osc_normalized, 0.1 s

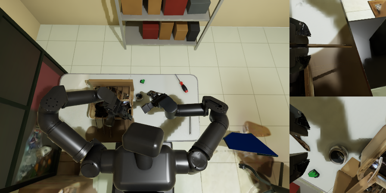R 426 -48 123, 36 23 -90, 72 55 42, 35. L 255 119 146, -23 -36 -90, 16 90 -40, 8. Camera 70 6 1223, 32 -1 -95, 1 -100 1

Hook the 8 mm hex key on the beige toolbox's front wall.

[0.057, -0.016, -0.024, -0.012, 0.048, -0.110, 0.15, -0.013, 0.038, -0.018, 0.037, -0.013, 0.019, 1.00]
